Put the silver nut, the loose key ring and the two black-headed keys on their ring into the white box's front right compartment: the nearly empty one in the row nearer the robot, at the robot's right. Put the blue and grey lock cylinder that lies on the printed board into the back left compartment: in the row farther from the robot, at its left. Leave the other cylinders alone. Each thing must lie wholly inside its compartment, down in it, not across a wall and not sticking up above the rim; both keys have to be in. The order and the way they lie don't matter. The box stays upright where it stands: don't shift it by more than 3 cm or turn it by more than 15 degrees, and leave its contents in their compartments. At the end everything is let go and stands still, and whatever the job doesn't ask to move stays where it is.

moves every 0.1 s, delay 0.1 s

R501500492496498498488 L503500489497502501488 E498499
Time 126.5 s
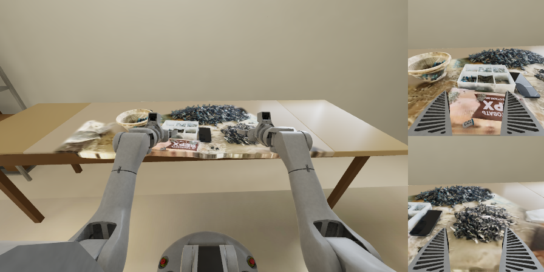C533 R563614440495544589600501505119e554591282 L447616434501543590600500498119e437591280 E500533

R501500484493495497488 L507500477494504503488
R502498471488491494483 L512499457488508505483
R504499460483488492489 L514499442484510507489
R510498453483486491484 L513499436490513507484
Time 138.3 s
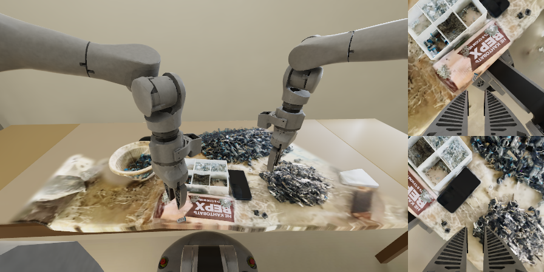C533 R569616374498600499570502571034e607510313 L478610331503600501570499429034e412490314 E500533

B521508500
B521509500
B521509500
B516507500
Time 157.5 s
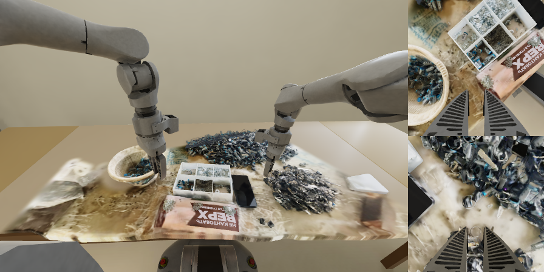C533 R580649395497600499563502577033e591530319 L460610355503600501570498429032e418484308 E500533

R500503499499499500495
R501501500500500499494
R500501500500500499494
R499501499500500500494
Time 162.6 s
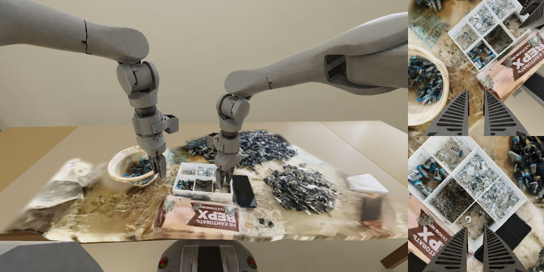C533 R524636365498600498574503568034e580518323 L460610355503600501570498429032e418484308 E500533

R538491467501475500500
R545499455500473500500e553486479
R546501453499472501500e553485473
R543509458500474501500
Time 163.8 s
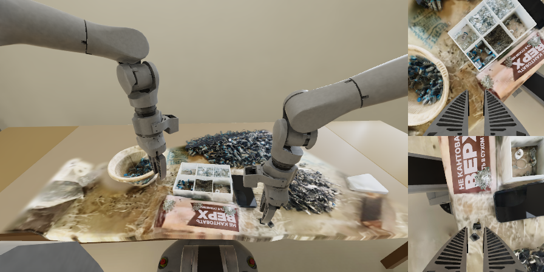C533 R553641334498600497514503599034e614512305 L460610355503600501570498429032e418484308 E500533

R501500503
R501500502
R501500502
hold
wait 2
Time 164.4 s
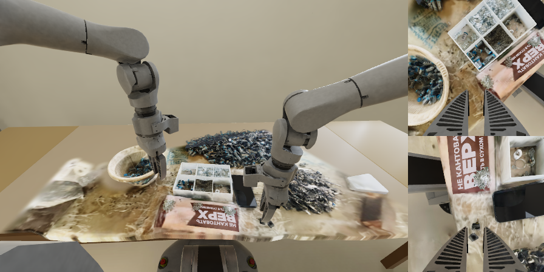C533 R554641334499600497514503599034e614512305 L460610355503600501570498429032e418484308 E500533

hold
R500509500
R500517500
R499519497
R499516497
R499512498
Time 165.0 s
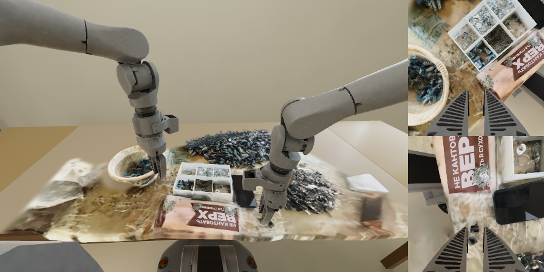C533 R554647335499600498514502599034e613515306 L460610355503600501570498429032e418484308 E500533

R499508498
R500506498
R500505499
R499503499500500500495
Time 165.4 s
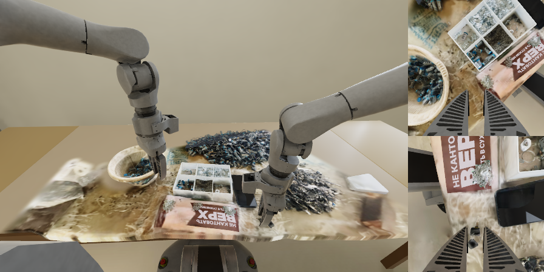C533 R554649335499600498514502599034e613516306 L460610355503600501570498429032e418484308 E500533

R499501499500500500495
R499501498500500500492
R499501497500500500492
R499501496499500500492
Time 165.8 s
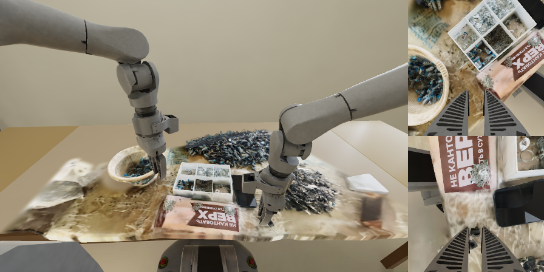C533 R554650335499600499514502599022e613517306 L460610355503600501570498429032e418484308 E500533

R499500497499500500492
R499500498500500500492
R499500499500500500495
R499500500500500500506
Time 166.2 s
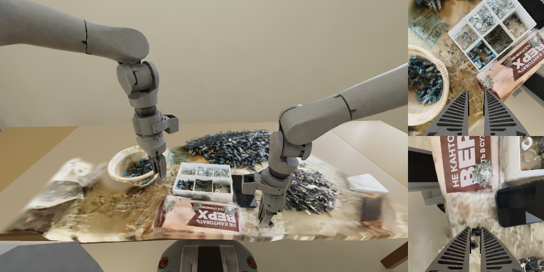C533 R554650335499600498514502599020e613517306 L460610355503600501570498429032e418484308 E500533

hold
hold
hold
hold
R500490500
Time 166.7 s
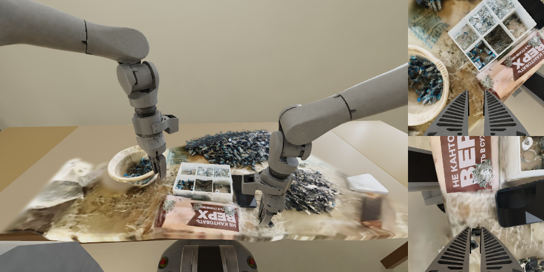C533 R554650335499600498514502599020e613516306 L460610355503600501570498429032e418484308 E500533

R500480500
R499460503
R499445505
R495441511502502500500
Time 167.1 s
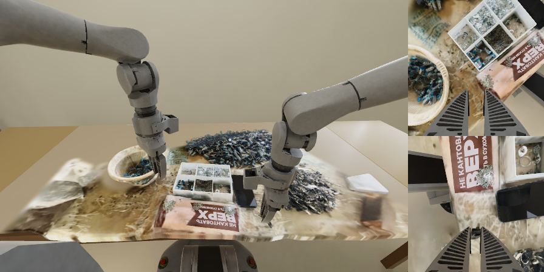C533 R554640333499600496514504599020e613511305 L460610355503600501570498429032e418484308 E500533

R492443516502504500500
R481458526502510500500
R471472537502516500500
R465489543501519499500e453485530
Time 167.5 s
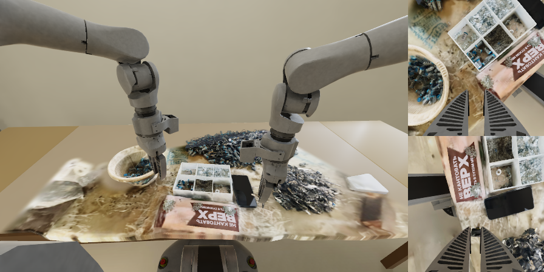C533 R547620340498600497526503597020e609501307 L460610355503600501570498429032e418484308 E500533

R461498545501521499500e445487530
R458499551502521499500
R459501549502521499500
R460502545501521498500
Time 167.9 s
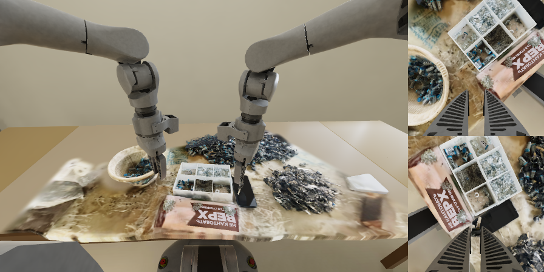C533 R531618357497600498554504584020e589498317 L460610355503600501570498429032e418484308 E500533

R462502543501521498500
R472502533501515498500e451508509
R481502524501509499500e462506504
R490500512501504499500
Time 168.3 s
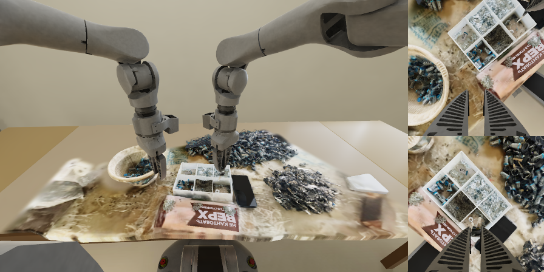C533 R518618372497600499574503567020e570502323 L460610355503600501570498429032e418484308 E500533

R498500504
R503500502
R503500503
R503500502
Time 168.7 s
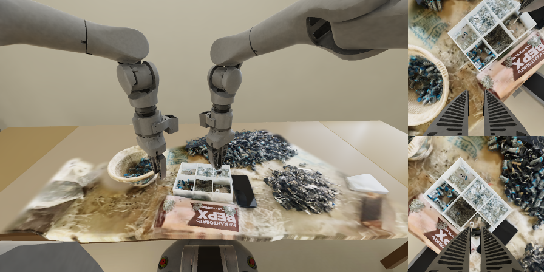C533 R516618373497600499576503565020e565503323 L460610355503600501570498429032e418484308 E500533

R503500501
R502500501
hold
hold
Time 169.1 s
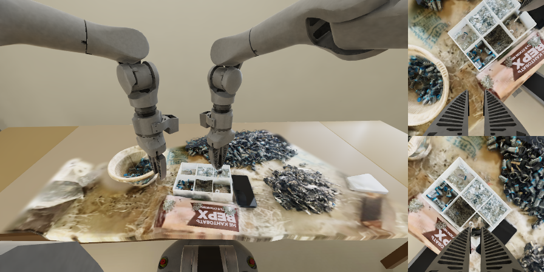C533 R516618373498600499576502565020e565503323 L460610355503600501570498429032e418484308 E500533

hold
R500507501
R500513501
R500523501
R499529501
R498528501
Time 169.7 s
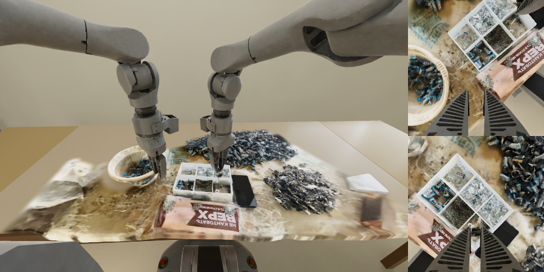C533 R517624374498600499576502565020e565506324 L460610355503600501570498429032e418484308 E500533

R498524501
R503518494e504500500
R509513487e513491499
R509508484
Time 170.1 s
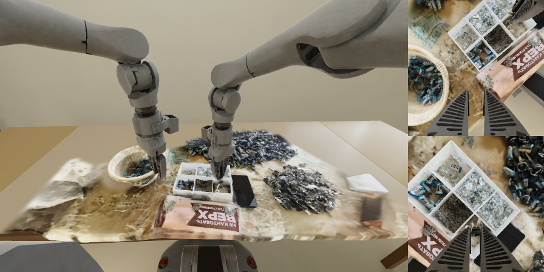C533 R519634371499600499575501566020e567509324 L460610355503600501570498429032e418484308 E500533

R512509484
R510512487
R506513491
R501515497
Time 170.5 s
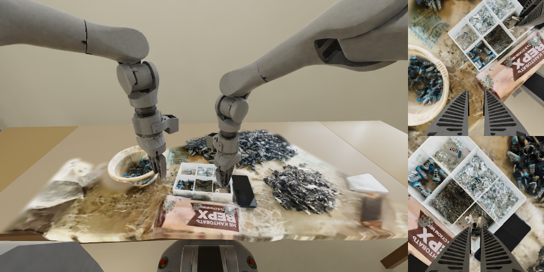C533 R523638366498600500576501565020e572508324 L460610355503600501570498429032e418484308 E500533

R497518501
R497512503500501501514
R498505501500500501509
hold
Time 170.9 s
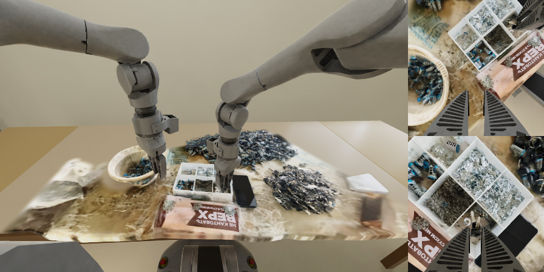C533 R523643366498600499576502565029e572510324 L460610355503600501570498429032e418484308 E500533

hold
hold
hold
hold
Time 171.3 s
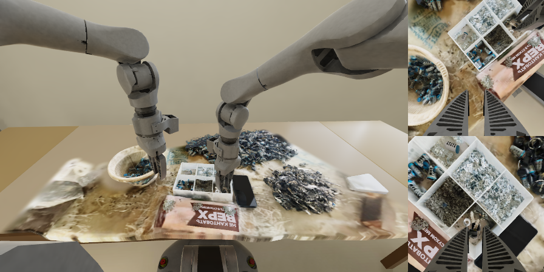C533 R523643366498600500576502565029e573510324 L460610355503600501570498429032e418484308 E500533

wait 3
R499491500
R499481500
R502465498500500500505
R503454496500500500505
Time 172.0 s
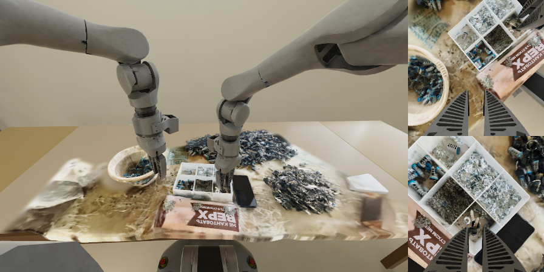C533 R524639366498600499576502565030e574507323 L460610355503600501570498429032e418484308 E500533

R514453490500500500528
R523457484501500500526
R521467486501501500524e530478486
R516477491501501501514e524487489
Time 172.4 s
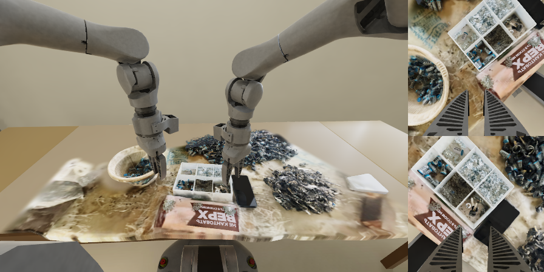C533 R530623361498600499576502565059e581495319 L460610355503600501570498429032e418484308 E500533

R506487494499500501507
R502494499
R501498502
R500498501
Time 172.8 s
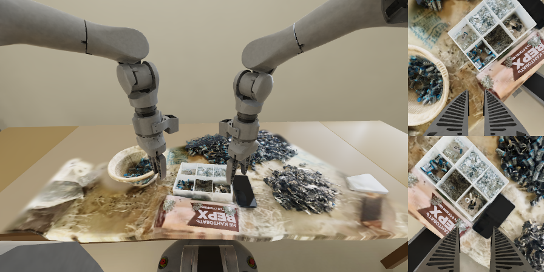C533 R533619358497600499576503565069e586492317 L460610355503600501570498429032e418484308 E500533

R500498501
hold
hold
hold
hold
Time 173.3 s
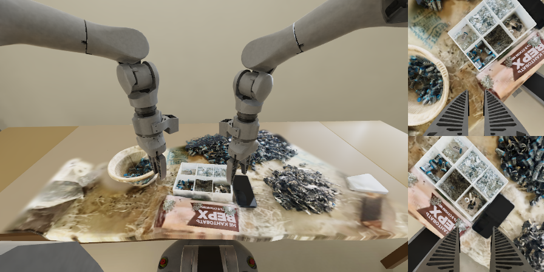C533 R533619359498600499576502565069e586492317 L460610355503600501570498429032e418484308 E500533

hold
hold
hold
hold
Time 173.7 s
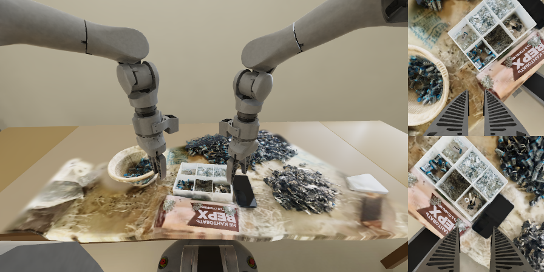C533 R533619359498600499576502565069e586492317 L460610355503600501570498429032e418484308 E500533

hold
hold
hold
hold
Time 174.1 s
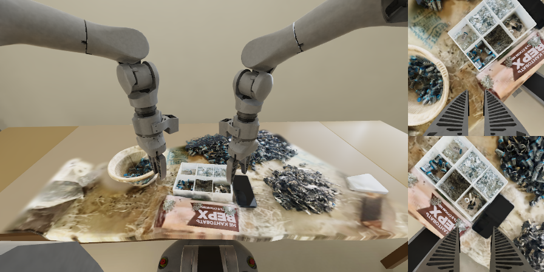C533 R533618359498600499576502565069e586492317 L460610355503600501570498429032e418484308 E500533

hold
hold
hold
hold
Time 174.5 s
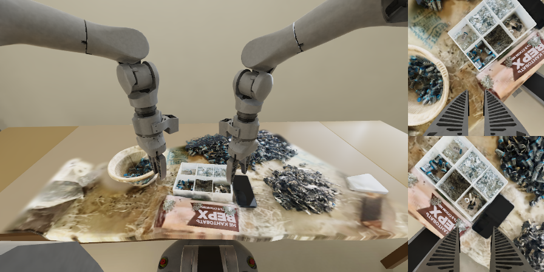C533 R533618359498600499576502565069e586492317 L460610355503600501570498429032e418484308 E500533

done
